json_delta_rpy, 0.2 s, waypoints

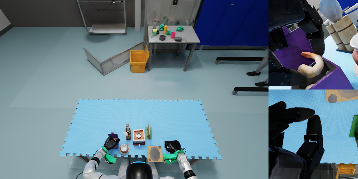R 248 -215 115, 12 28 -95, 91 36 22, 0, tips -1 81 129, -1 89 128, -43 38 56. L 313 203 66, 54 3 -84, -44 86 -25, 38, tips 9 -63 134, 7 -108 136, -38 -38 67. Camera -45 6 1182, 64 2 -77, -1 -100 -3

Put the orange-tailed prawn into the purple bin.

{"right": {"position": {"x": 0.0, "y": 0.1, "z": 0.1}, "rotation": {"roll": 0.0, "pitch": -0.1, "yaw": 0.0}, "thumb": {"thumb_x": 0.0, "thumb_y": 0.1, "thumb_z": -0.1}}, "left": {"position": {"x": 2.0, "y": 2.7, "z": 2.0}, "rotation": {"roll": 0.2, "pitch": -0.5, "yaw": 0.3}, "grip": 0.29, "index": {"index_x": -0.1, "index_y": -0.2, "index_z": 0.1}}}
